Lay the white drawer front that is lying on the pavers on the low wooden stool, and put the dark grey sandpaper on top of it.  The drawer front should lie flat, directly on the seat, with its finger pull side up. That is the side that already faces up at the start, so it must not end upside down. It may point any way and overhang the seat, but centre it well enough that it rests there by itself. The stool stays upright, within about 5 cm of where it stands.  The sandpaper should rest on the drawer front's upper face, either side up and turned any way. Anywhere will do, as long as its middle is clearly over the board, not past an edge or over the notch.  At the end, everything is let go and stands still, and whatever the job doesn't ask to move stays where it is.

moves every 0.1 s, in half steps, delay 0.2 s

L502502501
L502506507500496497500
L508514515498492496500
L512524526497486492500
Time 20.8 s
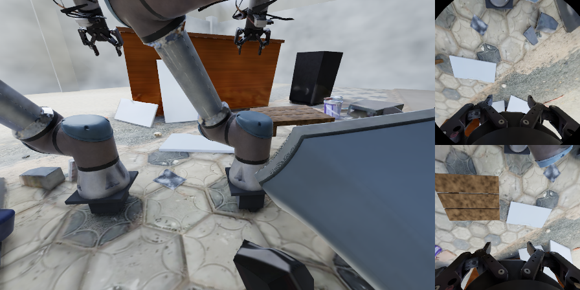C523 R535488484495587549400499492088 L380491471496588548400499492087

L518534537495480488500
L523544547495472485500
L528556556493466481500
L532568563493460478500
L537580570493454475500
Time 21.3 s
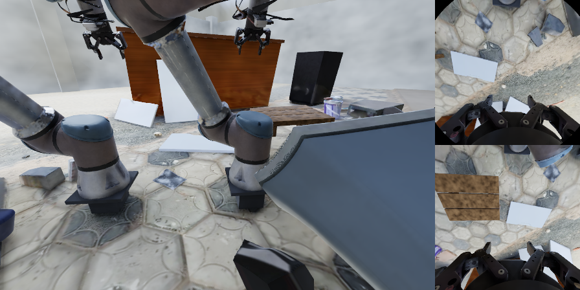C523 R535488484495587549400499492088 L382494475496589546401504484087

L540592575490450472500
L543602578488444471500
L548612579487440470500
L549624578487436470500
L550634576487432470500
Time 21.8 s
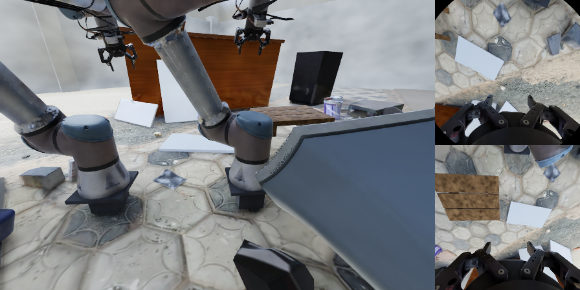C523 R535488484495587549400499492088 L387506486497591541409515460087

L551642572485428471500
L550650568484424470500
L551656561483422471500
L550664555483420471500
L548668548483420474500
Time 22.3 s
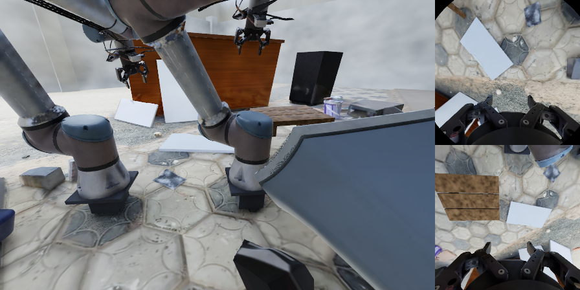C523 R535488484495587549400499492088 L394527497498594533433523430087

L548672539483418474500
L546672530483418477500
L542672521482418479500
L539670513482418481500
L536668505480420483500
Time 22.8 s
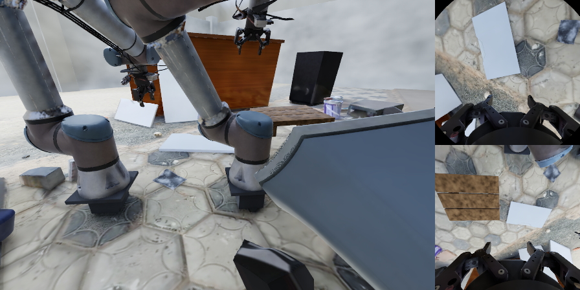C523 R535488484495587549400499492088 L401552504500597524471523407087

L532664497482422484500
L531658490482424487500
L527650484484426488500
L524642479484430491500
L521632476485434492500
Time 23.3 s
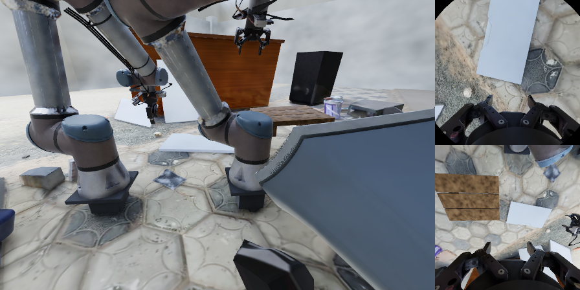C523 R535488484495587549400499492088 L407577505501599514514514402087

L518622473485440492500
L515610474487444494500
L512598474488450495500
L511584475490456496500
L509570478491464498500
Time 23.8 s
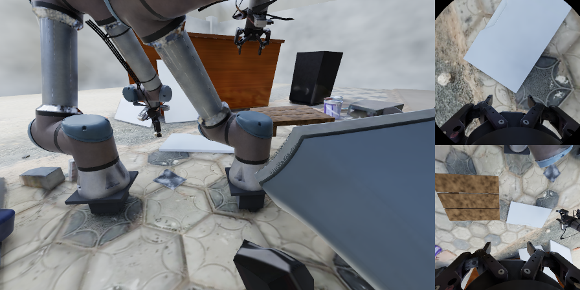C523 R535488484495587549400499492088 L410598501501600506549505413087

L506554481493472499500
L505538486496480499500
L504524490497488500500
L502514494497494500500
L503508497
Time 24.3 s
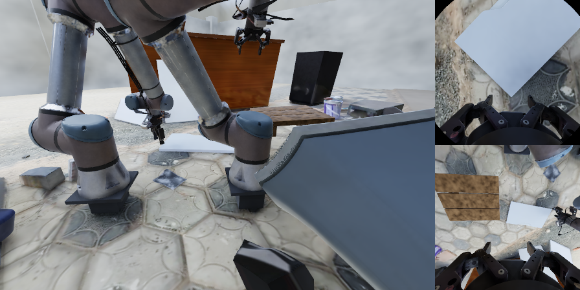C523 R535488484495587549400499492088 L411606499501600503562502421087

L501504498
hold
hold
hold
hold
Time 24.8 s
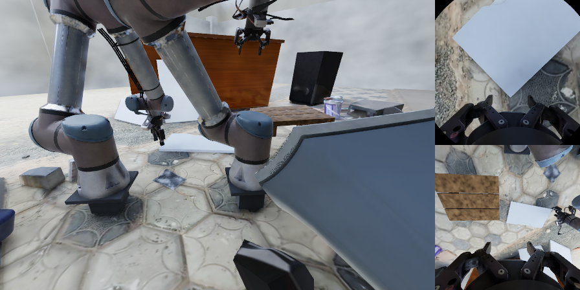C523 R535488484495587549400499492088 L411607498501600502563501422087

hold
R502502504
R510510516496504505500
R519522536492510509500
R532538560487518515500
R542556585480526520500
R548580612473534524500
R551608636469540526500
R547640656463546526500
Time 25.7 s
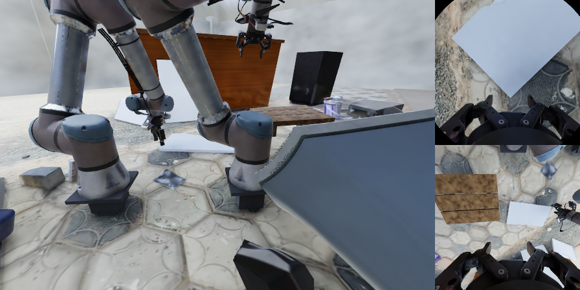C523 R539492490493589545400493499088 L411607498501600502563501422087

R539672670459550525500
R526704680455554524500
R516666639464542516500
R502690640463544512500
R486716637462546510500
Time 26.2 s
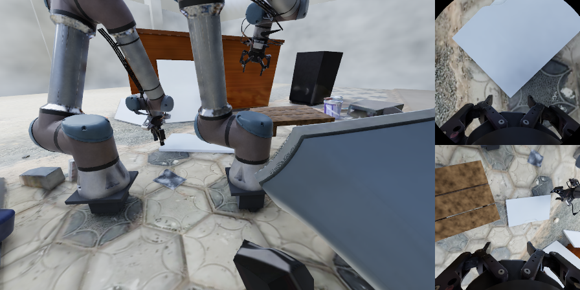C523 R545513513489595529405481525088 L411607498501600502563501422087

R486676607469538508500
R473708609466542505500
R459732605465544501500
R464688580472534499500
R451714577470536498500
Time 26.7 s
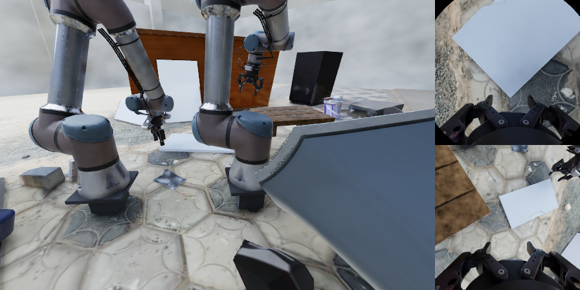C523 R544542532488598513414483549088 L411607498501600502563501422087

R443728567470538495500
R434746559468540494500
R446694543474530493500
R445688532477528493500
R449672522481526491500
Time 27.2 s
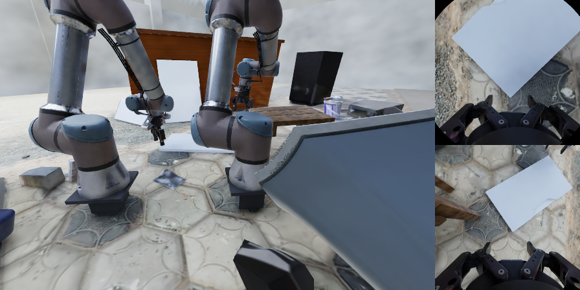C523 R537575544491600499426494567088 L411607498501600502563501422087

R453656514484522491500
R462624510485518492500
R473584506491512495500
R485550502494508498500
R490528502
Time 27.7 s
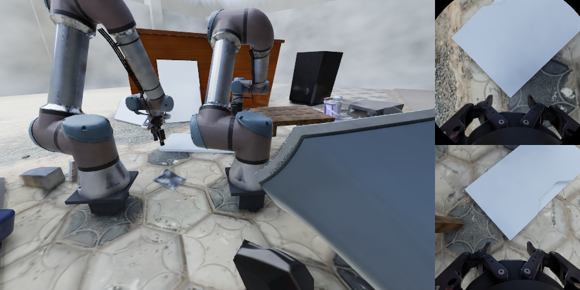C523 R530600547494599490435504576088 L411607498501600502563501422087

R496514502
R497508500
R499504502
hold
hold
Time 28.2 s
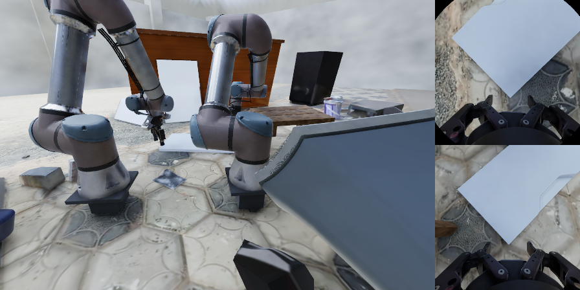C523 R528604547495599488437506577087 L411607498501600502563501422087

R502512501501500498462 L500512497500498500462
R504522501501500498462 L498522496500498500462
R504528501501500498462 L495532493500498500462
R506530500 L495534490
R504532498498500499473 L497534495500500500474
R503532497498500499487 L498534496500500500490
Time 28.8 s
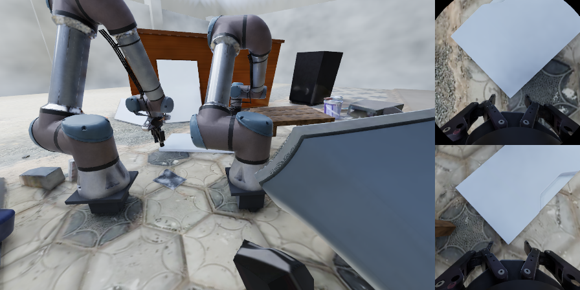C523 R528606548495599489437506577069 L411609498501600502563501423067

R503532497 L498532499
R501524498 L498526499
R498522496 L500524500
R495520496 L502522501
R495516496 L502516501
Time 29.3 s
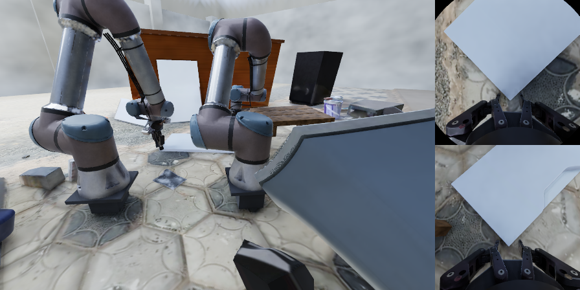C523 R529610548496599489437506577049 L411614498501600502563501423049

R494512495 L505512504
R491510492 L508508507
R491506492 L510506506
R489504491 L512504508
R491502492 L510504506
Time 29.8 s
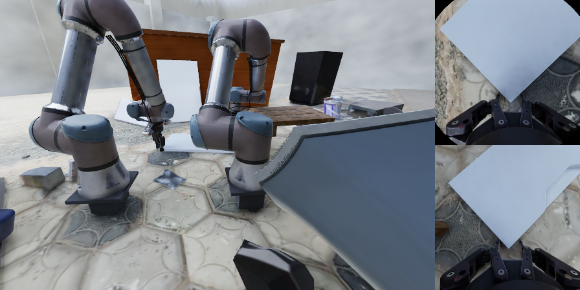C523 R528612547496599488437506577049 L411616498501600502563501423049

R492500493 L509502505
R495498496500500500492 L506502502500500500492
R497494497502500501492 L503500503500500500492
R498494499502500501488 L503498503500500500488
R497492500502500501488 L503496503500500500488
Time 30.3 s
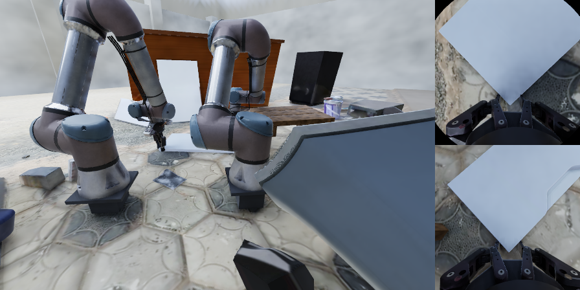C523 R527613546496599488437507577049 L412616499501600502564501423049

R496494499500500500488 L506494502501500498487
R494494498499500502490 L501490498501500498488
R494490498499500502489 L503486500501500498488
R494486498500500500489 L503482500501500498488
R493480499500500500489 L504476501501500498489
